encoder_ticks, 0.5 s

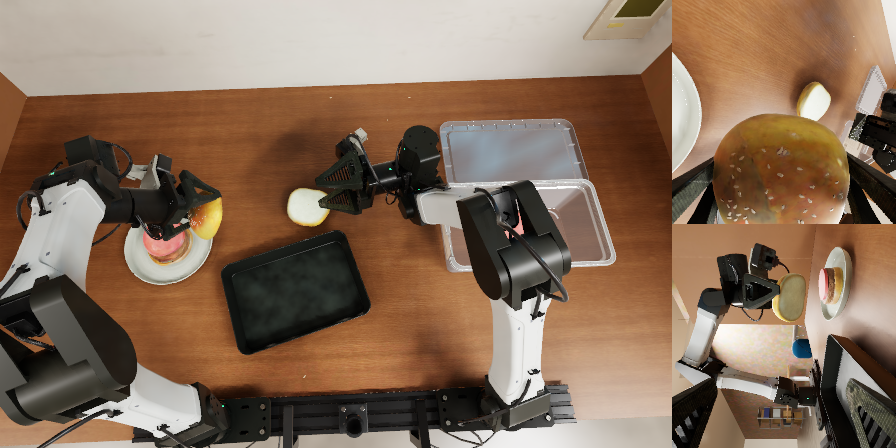R joints 16 130 70 57 -86 87, 381 37 153, -21 98 1, 0 1 -100, 91. L joints 19 105 78 -57 41 -8, 370 262 139, 29 -60 -75, 31 -68 67, 80. Camera 67 26 789, 37 -1 -93, -5 -100 -1
2233,3527,2841,2702,1068,3039,91,2264,3240,2932,1396,2511,1955,80

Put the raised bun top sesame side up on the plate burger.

2232,3531,2839,2700,1067,3037,92,2263,3266,3015,1375,2036,2031,78
